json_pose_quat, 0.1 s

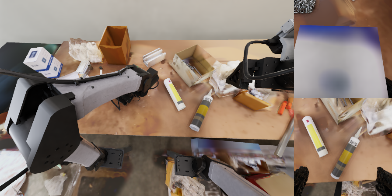R 273 -277 307, 45 1 -90, -2 -100 -2, 94. L 325 162 97, 31 62 -72, 90 -44 1, 89. Camera 82 0 551, 42 6 -90, 8 -100 -3
{"right": {"position": [0.273, -0.277, 0.307], "rotation": [0.008, -0.973, 0.014, -0.229], "gripper": 0.094}, "left": {"position": [0.325, 0.162, 0.097], "rotation": [0.195, -0.785, -0.494, -0.320], "gripper": 0.089}}

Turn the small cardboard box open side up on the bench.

{"left": {"position": [0.325, 0.164, 0.094], "rotation": [0.201, -0.789, -0.488, -0.316], "gripper": 0.083}}
